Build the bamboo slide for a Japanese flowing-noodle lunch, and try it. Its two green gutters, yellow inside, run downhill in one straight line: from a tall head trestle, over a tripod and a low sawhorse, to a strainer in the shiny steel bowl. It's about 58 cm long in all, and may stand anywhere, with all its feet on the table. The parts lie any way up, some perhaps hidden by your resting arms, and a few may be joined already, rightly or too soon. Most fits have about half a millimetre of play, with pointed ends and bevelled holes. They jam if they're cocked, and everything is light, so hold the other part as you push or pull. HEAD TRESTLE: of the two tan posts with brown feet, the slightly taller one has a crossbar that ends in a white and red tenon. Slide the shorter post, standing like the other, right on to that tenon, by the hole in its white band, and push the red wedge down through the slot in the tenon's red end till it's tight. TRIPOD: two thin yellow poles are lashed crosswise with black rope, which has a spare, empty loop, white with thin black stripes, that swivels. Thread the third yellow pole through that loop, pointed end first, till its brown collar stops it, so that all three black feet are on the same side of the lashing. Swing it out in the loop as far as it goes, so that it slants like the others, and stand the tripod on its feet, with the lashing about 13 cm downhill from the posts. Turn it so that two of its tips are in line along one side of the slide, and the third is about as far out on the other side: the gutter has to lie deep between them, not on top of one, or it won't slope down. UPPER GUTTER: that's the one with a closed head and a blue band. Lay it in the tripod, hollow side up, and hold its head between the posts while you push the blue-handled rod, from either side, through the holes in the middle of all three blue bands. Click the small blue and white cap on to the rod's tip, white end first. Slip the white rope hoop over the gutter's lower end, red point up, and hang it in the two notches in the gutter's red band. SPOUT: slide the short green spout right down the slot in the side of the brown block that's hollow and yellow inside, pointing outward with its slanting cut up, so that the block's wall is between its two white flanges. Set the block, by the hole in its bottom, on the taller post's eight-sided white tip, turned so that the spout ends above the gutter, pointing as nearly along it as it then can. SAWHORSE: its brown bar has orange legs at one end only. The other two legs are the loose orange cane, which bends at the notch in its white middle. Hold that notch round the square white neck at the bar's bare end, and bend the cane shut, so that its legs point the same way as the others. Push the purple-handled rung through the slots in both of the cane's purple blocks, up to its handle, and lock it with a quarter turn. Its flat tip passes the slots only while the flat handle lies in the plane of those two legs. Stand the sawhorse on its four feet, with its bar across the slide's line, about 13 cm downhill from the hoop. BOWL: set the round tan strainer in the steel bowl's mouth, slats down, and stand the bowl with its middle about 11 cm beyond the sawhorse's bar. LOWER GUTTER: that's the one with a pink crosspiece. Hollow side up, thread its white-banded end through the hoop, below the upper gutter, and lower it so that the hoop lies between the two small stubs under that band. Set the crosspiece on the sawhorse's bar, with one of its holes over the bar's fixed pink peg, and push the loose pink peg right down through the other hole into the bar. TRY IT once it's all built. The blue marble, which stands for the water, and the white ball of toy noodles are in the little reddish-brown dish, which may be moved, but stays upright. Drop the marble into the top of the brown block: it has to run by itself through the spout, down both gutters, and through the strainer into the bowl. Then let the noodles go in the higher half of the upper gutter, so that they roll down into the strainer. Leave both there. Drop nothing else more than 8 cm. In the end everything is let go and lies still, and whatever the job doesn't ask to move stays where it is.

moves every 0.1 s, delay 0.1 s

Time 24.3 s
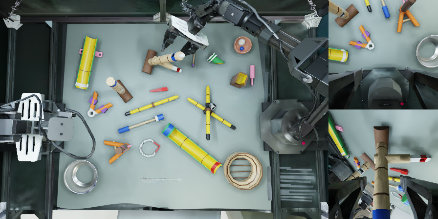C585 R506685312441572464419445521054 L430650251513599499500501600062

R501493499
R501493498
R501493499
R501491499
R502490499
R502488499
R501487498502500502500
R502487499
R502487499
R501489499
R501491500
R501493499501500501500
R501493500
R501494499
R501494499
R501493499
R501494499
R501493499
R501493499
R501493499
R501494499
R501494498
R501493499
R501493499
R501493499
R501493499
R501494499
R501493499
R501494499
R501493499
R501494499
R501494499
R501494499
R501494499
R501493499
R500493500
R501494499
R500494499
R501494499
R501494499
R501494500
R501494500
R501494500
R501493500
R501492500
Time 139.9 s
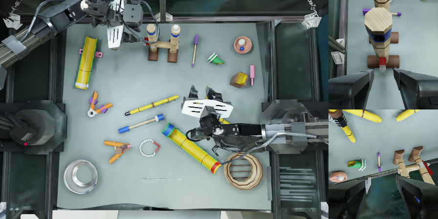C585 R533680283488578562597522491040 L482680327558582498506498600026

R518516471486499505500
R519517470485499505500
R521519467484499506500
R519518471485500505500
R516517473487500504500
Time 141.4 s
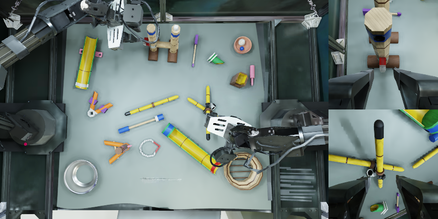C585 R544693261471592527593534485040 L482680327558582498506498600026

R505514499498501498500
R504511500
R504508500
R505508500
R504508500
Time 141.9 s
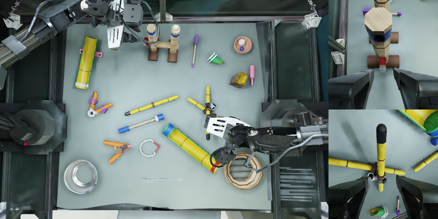C585 R545695261471592526593533485040 L482680327558582498506498600026

R504507500
R504507500
R505507500
R504507500
R504507500
R504507500
R505507500
R504507500
R504507500
R504507500
R504509500498502499500
R505511501498503498500
R505511501498503498500
R505510501498503498500
R505509500499503498500
R504506500
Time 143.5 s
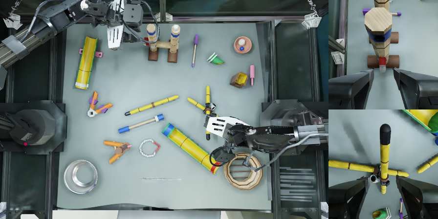C585 R545698261473593525593532483040 L482680327558582498506498600026

R503503500500501499500
R502500500
R501498500500500500500
R500497499500499500500
R499497499
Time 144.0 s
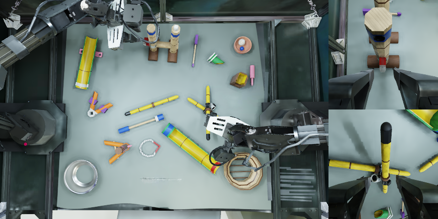C585 R546697261473593526593532483040 L482680327558582498506498600026

R499499499
R499499498
R498499498
R498499498
R498499498
R498499498
R499500498
R499500498
R498499498
R498499498
R498499498
R499500498
R496506500
R495512502
R496511503
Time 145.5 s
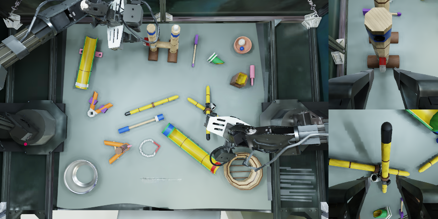C585 R545698261473593526594532485040 L482680327558582498506498600026

R498513504
R499514504
R500514504
R501513503
R501513503
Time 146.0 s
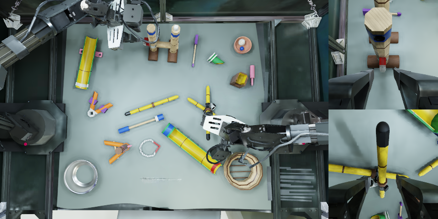C585 R543702262472593526593532485040 L482680327558582498506498600026

R501512503
R501511503
R501511503
R502509502
R503506502
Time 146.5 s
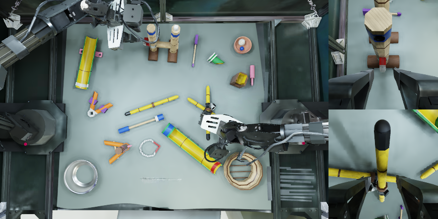C585 R542705263472593526593532485040 L482680327558582498506498600026

R503505501
R504505501
R504505501
R504504501
R503504500
R503504500
R503504501
R504504501
R503504500
R503504500
R503503501
R503504501
R503503500
R503504501
R503504500
R504504501
R504505501
R505507501500502500500
R504507501
R504506501
R504505500
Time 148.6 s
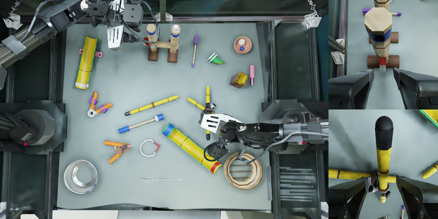C585 R542706263472592526593533484040 L482680327558582498506498600026

R503504499
R503503499
R502502499
R502501499
hold
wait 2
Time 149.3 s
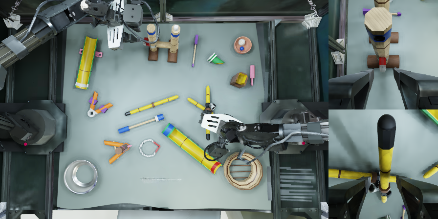C585 R543706264473592526593532483040 L482680327558582498506498600026

hold
hold
hold
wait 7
R499499499500499500460
R500500500500500500460
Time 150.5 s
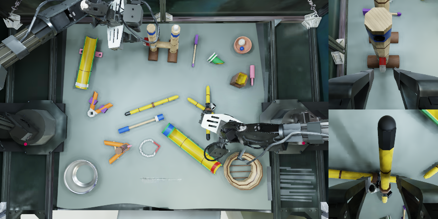C585 R543706263473593526593532483027 L482680327558582498506498600026

R500500500500500500473
R500500500500500500488
R500500500500500500488
R501500501500500500488
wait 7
R500489500 L494501502497494503500
R499478500 L488502504494489507500
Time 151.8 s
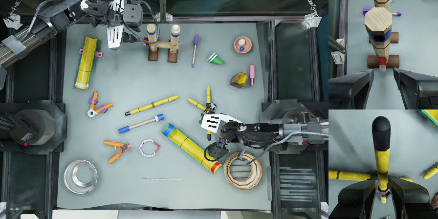C585 R543705263473593526593532484012 L481680327557582498504500600026

R492465500502500503490 L489488502491485505500
R484458498504499506490 L494472500490483501500
R474450495506497510490 L499456497490483497500
R468446494508495512490 L502448493489484494500
R465444494509495514490 L502444490489484493500
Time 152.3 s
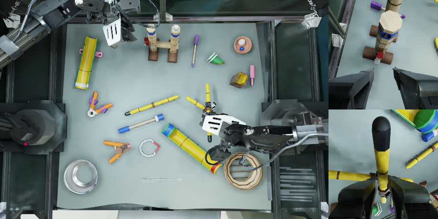C585 R537689263464588531591541489012 L478671325555583497479518596026

R465442494510495514490 L501442488488484493500
R465442494510495515490 L500440484487485493500
R465441494510496515490 L499439482487486493500
R464440495509496515490 L497438479486486492500
R465439494509496515490 L496438476486487493500
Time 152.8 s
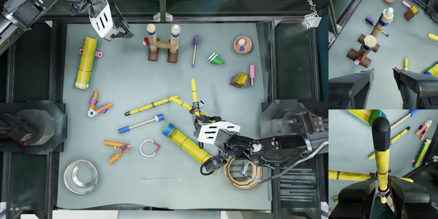C585 R523665260446574539581558503012 L478647317564577493459541581026

R465440494509496515490 L494439472485487493500
R465441494510495515490 L494440469484488494500
R465442494510495515490 L493444464483490495500
R465442494510496515490 L493447461483491496500
R465440493509496515490 L495454457482492498500
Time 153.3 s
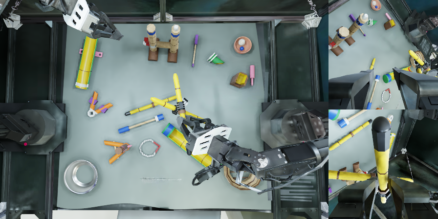C585 R508639258428554544566573519012 L474621301571569486447565554026

R466440493509496515490 L497460454481493499500
R477459495506497510490 L502472454482496501500
R488478497504498505490 L506480457482497502500
R494489497502499503490 L507489470488499502500
R496492498 L510496472488500504500
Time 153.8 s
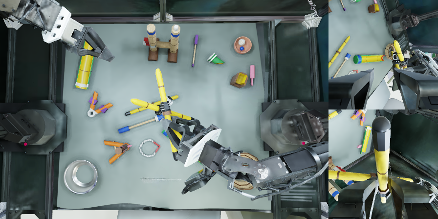C585 R502628257422544545558577526012 L474611284571566474441575531026

R496492498 L511500473488499505500
R496493498 L513503473488500505500
R497493498 L513505477490500505500
R497493498 L511508483492500505500
R497494498 L510509486494501504500
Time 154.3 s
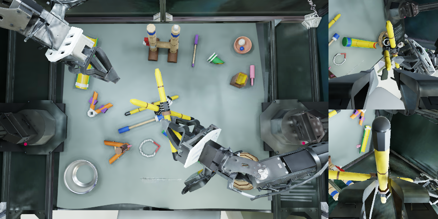C585 R501628257422543545558577526012 L477611274568565466437575519026

R497494498 L509509490495501504500
R497494498 L509511492495501504500
R497494498 L509511493495500504500
R497493498 L508510493495500504500
R497494498 L508511493495500504500
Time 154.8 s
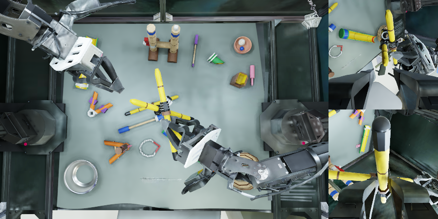C585 R501627257421543545557578526012 L479611269566565463435574515026

R498496498 L508511494496501504500
R499498499 L507510497497501503500
L506509500498501503500
L505508500498501502500
L504507500
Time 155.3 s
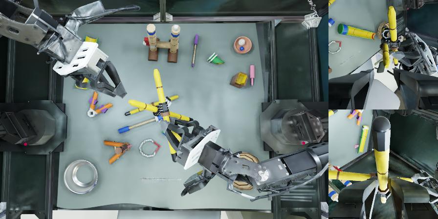C585 R501627256421542545557578526012 L480612268564565461433573513026

L504507501
L504507501
L504508501
L504508501
L504508501
L504508501
L504508501
L504508502
L504507501
L503506501
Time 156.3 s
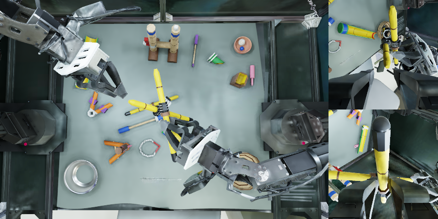C585 R501627256421542545556578526012 L480613268564566460433573512026

L503504500
L502503501
L502503500
L502503500
L502503501
L502503500
L502503501
L501502500
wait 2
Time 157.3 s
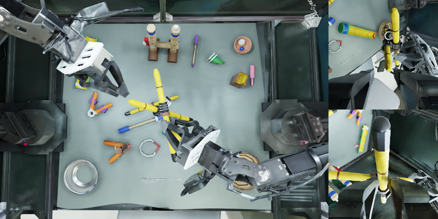C585 R501627256421542545556578526012 L481614268563566459432573512026

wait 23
L506503497
L511507495500499500500
L514510491
L514511491
L512510493
L510509495500498500500
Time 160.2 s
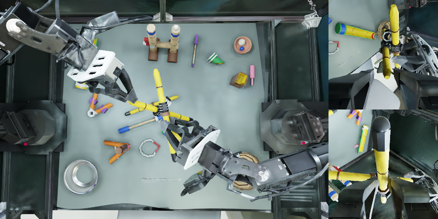C585 R501627256421542545556578526012 L486618265564566460433573512026

L507507497
L506505497
L505505497
L505506497
L505506497
